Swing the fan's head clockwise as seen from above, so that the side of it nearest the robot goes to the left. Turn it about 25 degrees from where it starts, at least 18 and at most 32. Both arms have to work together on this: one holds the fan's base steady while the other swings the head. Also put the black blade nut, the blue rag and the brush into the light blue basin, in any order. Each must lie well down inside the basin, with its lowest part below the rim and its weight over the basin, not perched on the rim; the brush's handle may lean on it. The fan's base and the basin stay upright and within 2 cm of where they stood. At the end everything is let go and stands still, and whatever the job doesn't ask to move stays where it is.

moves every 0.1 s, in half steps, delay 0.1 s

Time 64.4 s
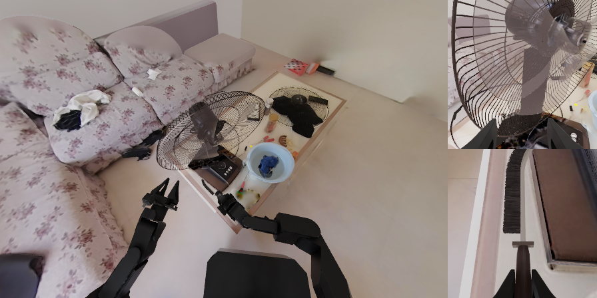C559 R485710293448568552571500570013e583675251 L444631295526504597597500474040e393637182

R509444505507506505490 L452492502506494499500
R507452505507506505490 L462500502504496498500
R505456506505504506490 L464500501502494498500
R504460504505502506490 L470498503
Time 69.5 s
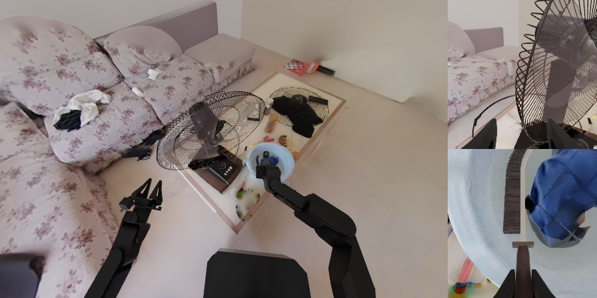C559 R547693324500593538600502495013e600649255 L430628294520497598598499480040e394628174

R507522509488508499490e476478504
R505522512488508499490e472474505
R512514517491506493490
R509518511490506497490
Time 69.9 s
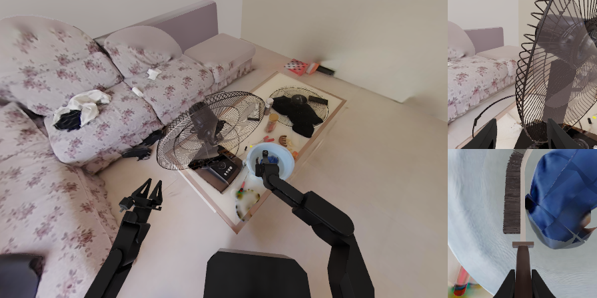C559 R547696326501595531600502493013e596646255 L430628294520497598598499480040e394628174

R511518505494506499490
R508512501
R504512498
R504512498
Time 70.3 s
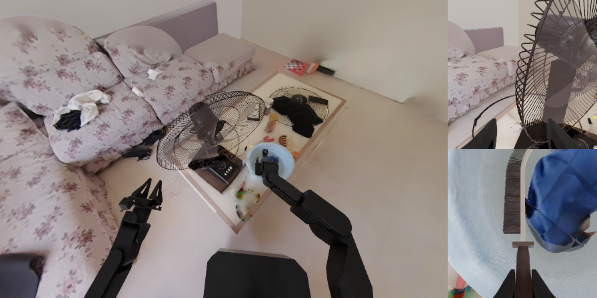C559 R548697327502596529600501492013e594645256 L430628294520497598598499480040e394628174

R504512498
R504510500
R504508500
R500506500
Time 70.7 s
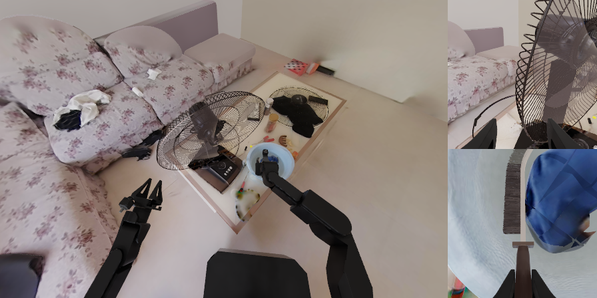C559 R548698327502596528600501491013e594645256 L430628294520497598598499480040e394628174

hold
hold
hold
hold
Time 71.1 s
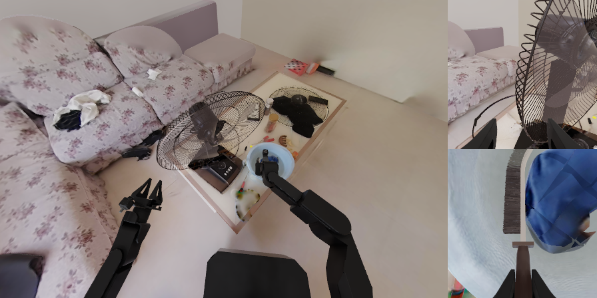C559 R548698327502596528600501491013e594645256 L430628294520497598598499480040e394628174

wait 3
R500500498500500500521
R500498498500500500521
R500498498500500500517
R500496498
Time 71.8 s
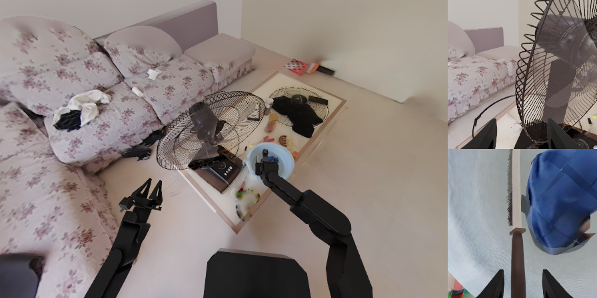C559 R548698327502596528600501490031e594645256 L430628294520497598598499480040e394628174

R499482494510498499500e514478499
R497468488520498498500e528476495
R492446481531494493500
R490440481540496494500
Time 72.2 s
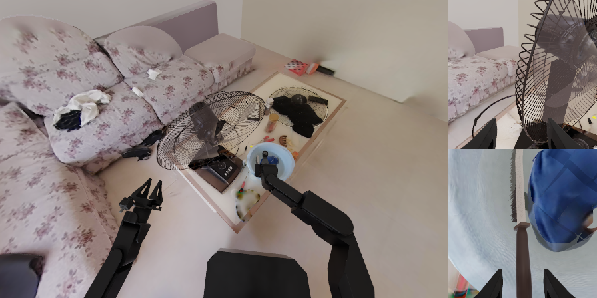C559 R547696326504593535599500488032e595644256 L430628294520497598598499480040e394628174

R471454471532484499500
R457464466524472502500
R453476468516466504495
R451490468511462507495
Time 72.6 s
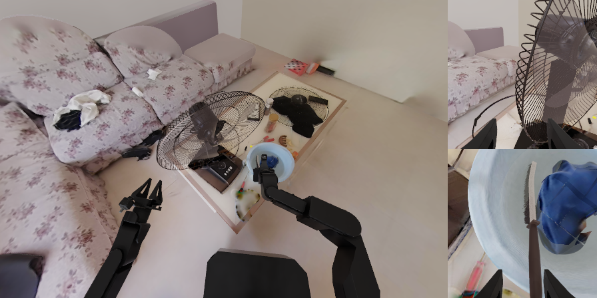C559 R542688322501584554600500499031e600644255 L430628294520497598598499480040e394628174

R447502471511464507492
R443502471511464507495
R439502470511462505493
R443500471511464505500
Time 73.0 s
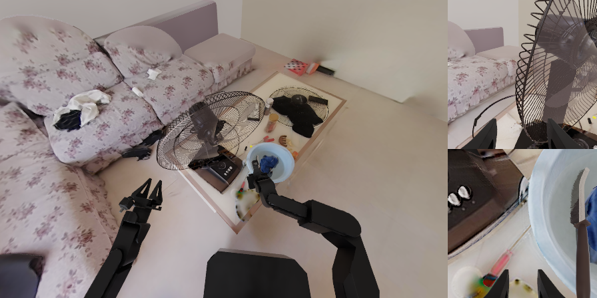C559 R530690317483580557597503525021e603648254 L430628294520497598598499480040e394628174

R443502471511464507494
R443502471511464507500e506536495
R445502471511466505494e502536496
R441502471509466507500
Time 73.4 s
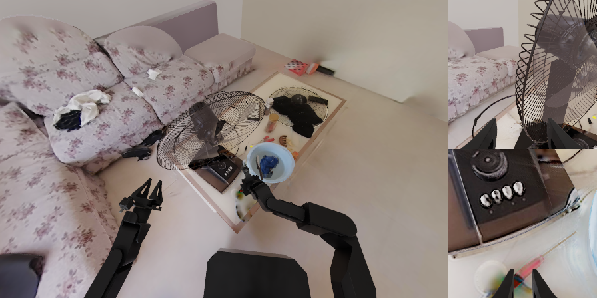C559 R518692312466576556587502550013e603653254 L430628294520497598598499480040e394628174

R444502477511464507500
R442502481511464507500
R449510489509468505495
R458518498508470503495
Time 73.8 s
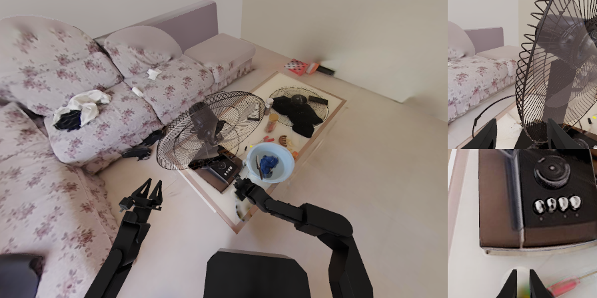C559 R506693306447570548569502572007e602657254 L430628294520497598598499480040e394628174

R459532510506484501500
R456546518
R449552513500498498500
R454552518 L503500514
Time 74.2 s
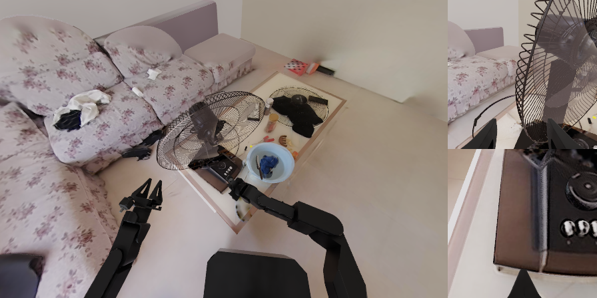C559 R495699307440567544560501580000e595660254 L430628294520497598598499480040e394628174

R469556535 L505500530
R478556540500506496500e447530497 L510500537502498498500
R483552532500506496500e455528494 L514506543501500494500
R484540524 L516500541
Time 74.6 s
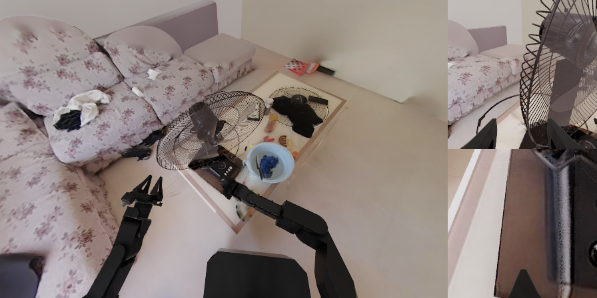C559 R487709311441568543559500581000e584664255 L430629298518499598598501482040e394633179

R494520521 L509492533504500496500
R501518516 L507488528504500496500
R503520508 L508488525
R502524504 L508488525506500495500
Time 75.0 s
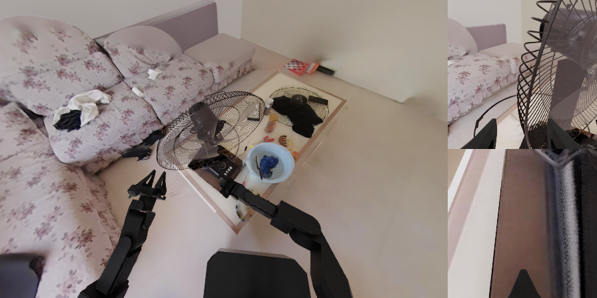C559 R484713313441568544560501580000e579666254 L431629304518499598598501482040e393641186

R502516502 L510492517504502496500
R502512502 L507494515
R502512502 L506490518
R502518502 L512492521
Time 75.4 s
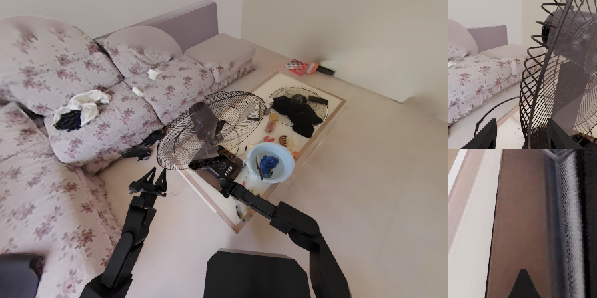C559 R484716314441568544560501580000e578667254 L431629307517498598598501483040e394644189

R502520500 L514494521
R504516502 L510494517
R504514500 L507494511502502496495
R506514499 L509496507502502498495
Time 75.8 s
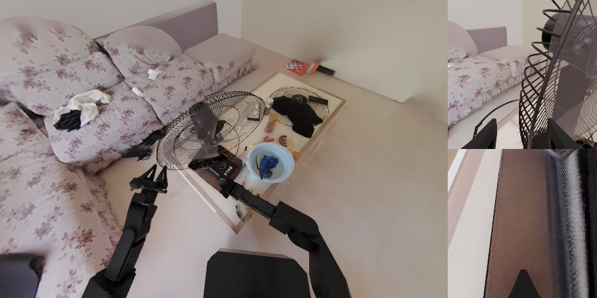C559 R484717314440567544560501580000e578668254 L431628309518498598598500482039e394647192

R504514500 L509496505502502498490
R504514500 L511496505502502498490
R504514500 L511494505502502498490
R506512499 L509496505502502498490
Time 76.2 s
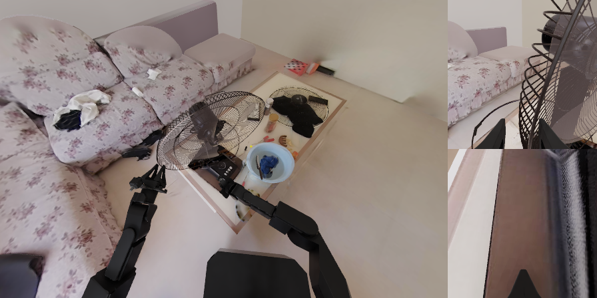C559 R484717314440567544560501580000e578668254 L432628309518497598598500482025e394647193

R506512499 L504500504502500500490
R506512499 L500500502500500500491
R504512498 L502500500500500500493
R506512497 L500498500500500498494
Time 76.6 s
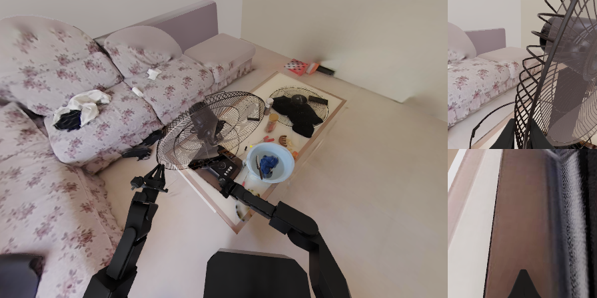C559 R484717314440567544560500580000e578668254 L432627310518497598598500482011e395648193

R504512498 L502500500500500500495
R504512498 L500500500500500500495
R504512498 L502500500500500500495
R504512498 L500500500500500500505
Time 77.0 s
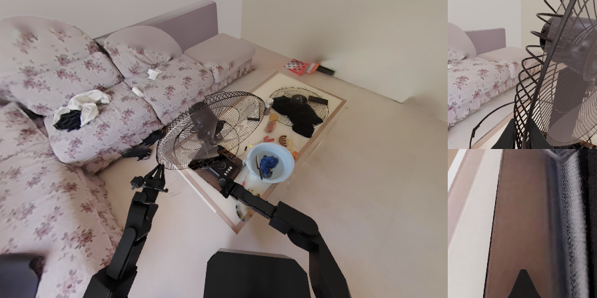C559 R484717314440567545560500580000e578668254 L432627310518497598598500482010e395648193

R506512497
R506512497
R504512498
R504512498
R506512497
R506512497
R504512498
R504512498
R504512498
R506512497
R504512498
R504512498
R506512497 L496500504500502500500
R506512497 L491500509500506500500
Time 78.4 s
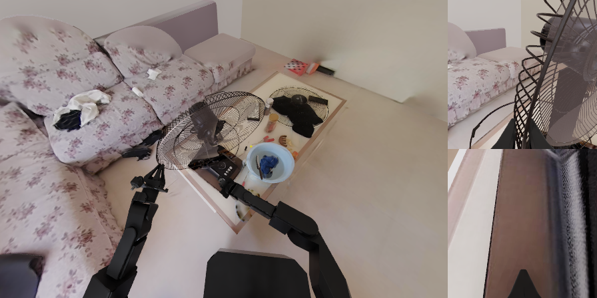C559 R484717314440567545560500580000e578668254 L432627310519497598598500481010e395648194

R504512498 L483500516500508500500
R504512498 L482500518500510498500
R504512498 L476500526500512496500
R506512497 L471500533500514496500
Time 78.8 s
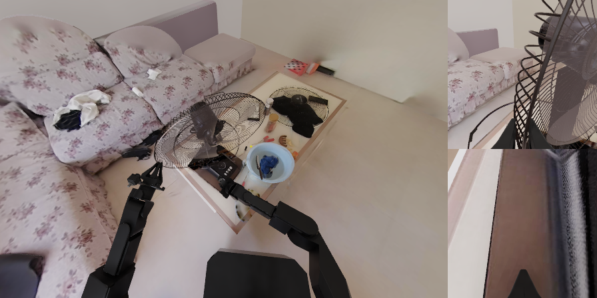C559 R484717314440567545560500580000e578668254 L430627312526497597597502474010e395648195

R506512497 L466498541500518496500
R506512497 L462500546500518496500
R504512498 L460500550499518494500
R504512498 L464500550500516496500
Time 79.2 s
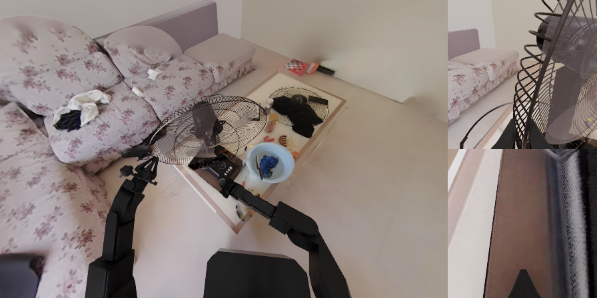C559 R484717314440567545560500580000e578668254 L424627319540497592592501460010e397651202

R506512497 L473500537500508496500
R506512497 L481500530500506496500
R504512498 L486500525500510498500
R504512498 L485498530500510496500
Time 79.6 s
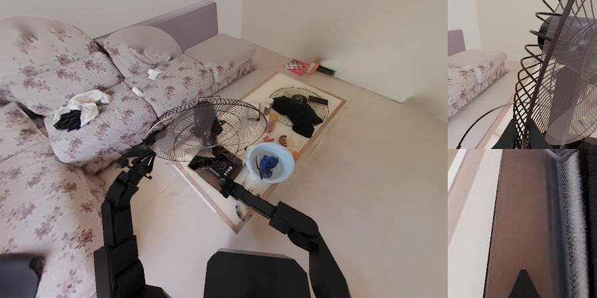C559 R484717314440567545560500580000e578668254 L420627325549497587587501451010e401653211

R506512497 L490500521
R506512497 L492500517500502498500
R504512498 L493500513500504500500
R504512498 L494498517500506498500
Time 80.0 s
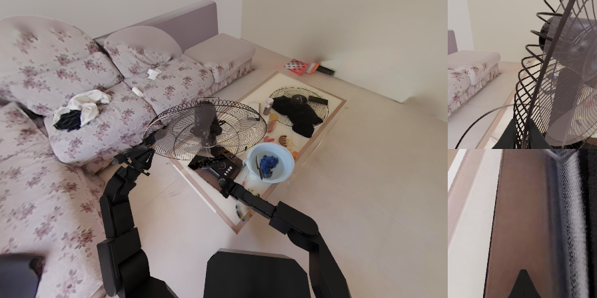C559 R484717314440567545560500580000e578668254 L419627328553497585585500447009e403652217

R506512497 L495498514
R506512497 L494498517500504500500
R504512498 L493500515500506500500
R504512498 L495498514
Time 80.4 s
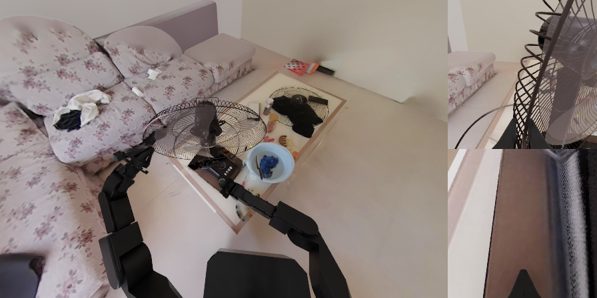C559 R484717314440567545560500580000e578668254 L418627330556497583583500444009e406650221

R504512498 L497500508
R506512497
R506512497
R504512498
R504512498
R504512498
R506512497
R506512497
R504512498
R504512498
R506512497
R506512497
R504512498
R504512498 L502498500500500500528
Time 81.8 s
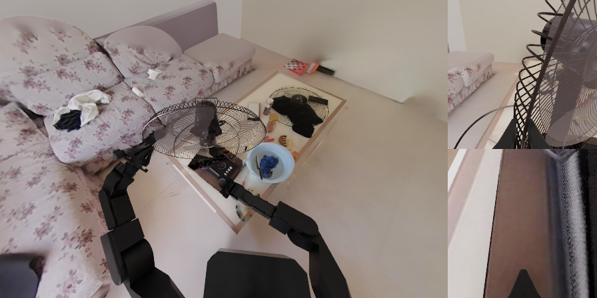C559 R484717314440567545560500580000e578668254 L417627332557496582582499443009e407649224

R506512497 L502500500500500500528
R506512497 L500500500500500500518
R506512497 L496502498
R504512498 L496502498
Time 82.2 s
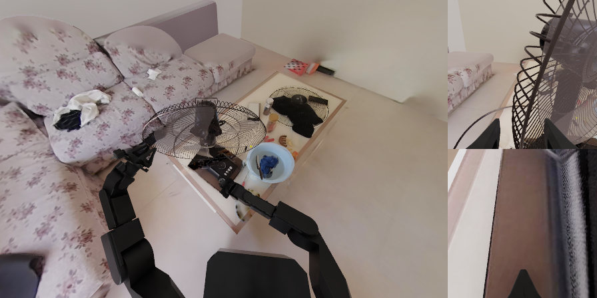C559 R484717314440567545560500580000e578668254 L418627332557496582582499443035e407649224

R504512498
R504512498 L496502498
R506512497 L482502476
R504512498 L466504455
R506492495 L448508437
R510472495 L435508430
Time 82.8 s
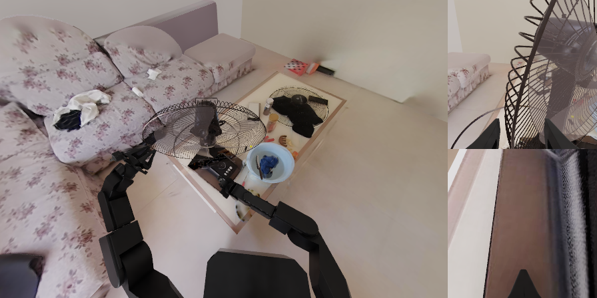C559 R484717314440567545560500580000e578668253 L416627328558496581581499442035e405649221

R505456491 L445504433
R516436480502498504513 L457502444
R527420467503498506513 L463506449
R523410462505494508509 L464504453
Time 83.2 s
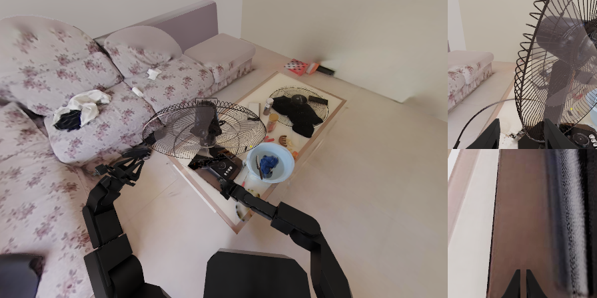C559 R486717312444570544562500579004e580668254 L408628317557496582582499443035e400650211

R522410454507492507517 L473504468
R519420448505492508516 L487500485
R520430450505494508509 L495500494
R517436464505496508500 L495502494
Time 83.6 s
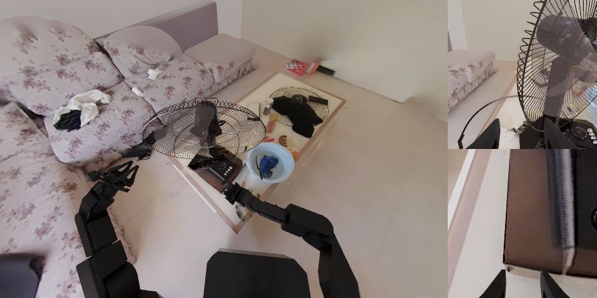C559 R494708303444571543561500579027e592666254 L403628312557496582582499443035e398649206

R511440469505494508512 L493502495
R510442477505496508512 L493502495
R510446481505496506507 L493500495
R509448483505496506500 L493498495
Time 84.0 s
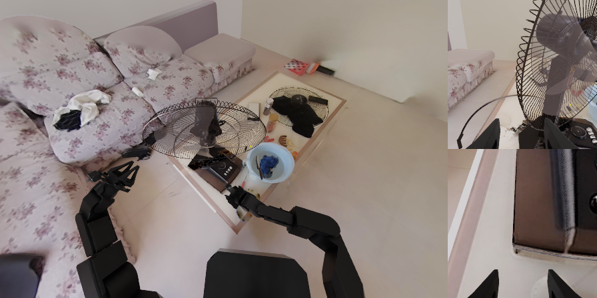C559 R497705298443570543561500580039e597666253 L403629312557497582582499443035e398649206

R507450487507496505500e522494498 L494498497
R505452488505496506500e520496496
R505454490505498508500
R507464485505498506500
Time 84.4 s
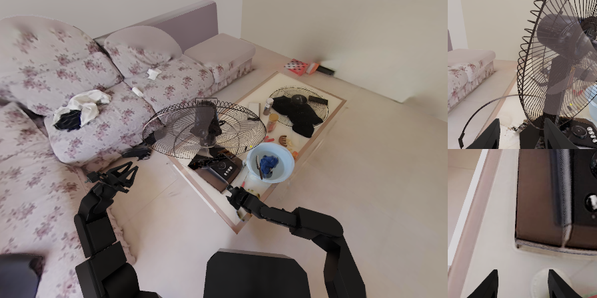C559 R498701296443570543560500580039e600665253 L403629311556497582582499443035e398649205

R507466487505498506500
R503468492505498506500
R502470496505498506500
R500470498505498506500
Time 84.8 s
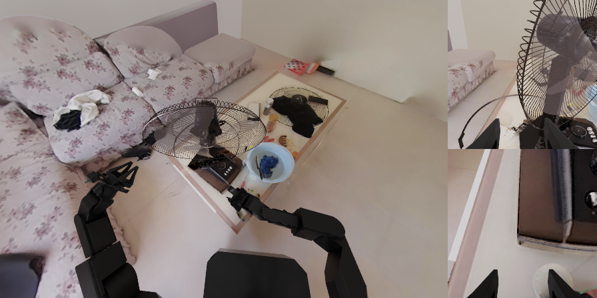C559 R499700295442570543560500580039e601666253 L403629311557497582582499443035e398649205

R500470498504498504500
R500470498504498504500
R500474500
R500482502
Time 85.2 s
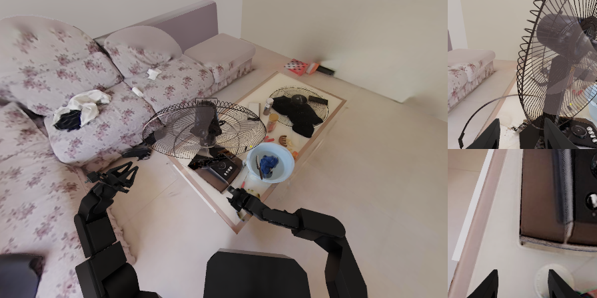C559 R499699294442569543560501580039e602666252 L403629311557497582582499443035e398649205

R500488504
R500490502
R500494500
hold
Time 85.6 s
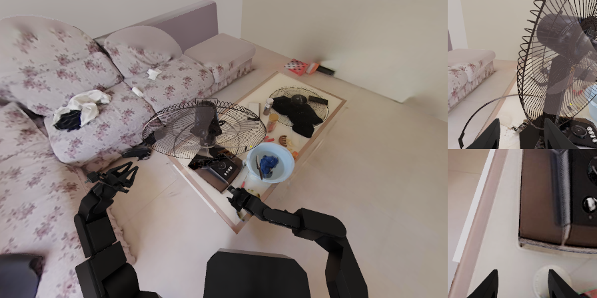C559 R499697294441568543559500580039e602665253 L403629311557497582582499443035e398649205

hold
hold
hold
hold
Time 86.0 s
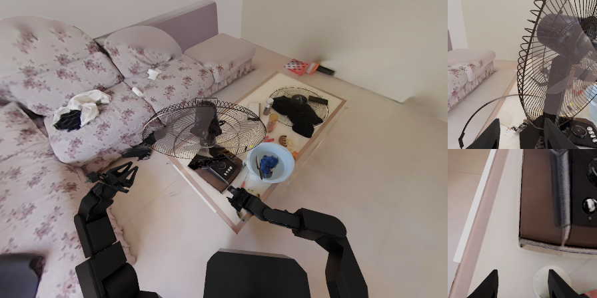C559 R499697294441568544559500581039e602665253 L403629311557497582582499443035e398649205

hold
hold
hold
hold
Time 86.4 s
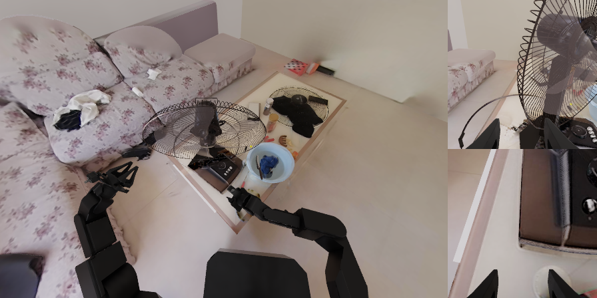C559 R499697294441568544559500581039e602665253 L403629311557497582582499443035e398649205

hold
hold
hold
hold
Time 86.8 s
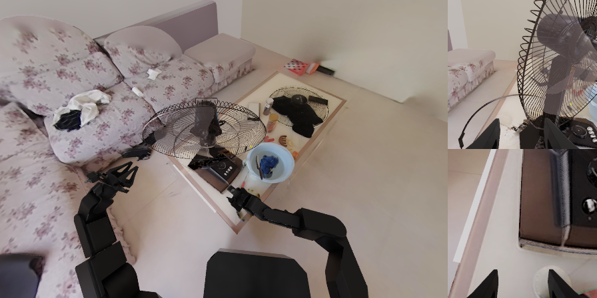C559 R499697294441568544559500580039e602665253 L403629311557497582582499443035e398649205

done
